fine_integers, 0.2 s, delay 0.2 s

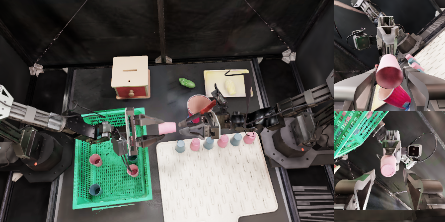R 3 -48 225, 1 100 0, -70 1 71, 52. L 3 19 225, 4 -100 -5, -70 0 -72, 39. Camera -305 1 968, 45 0 -90, -5 -100 -2
299,-4824,22499,-7218,17683,17559,5170,276,1867,22510,7820,-18114,17604,3865

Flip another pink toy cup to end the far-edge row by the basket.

299,-4824,22499,-7220,17678,17573,5262,190,1961,22640,7765,-18084,17623,2784
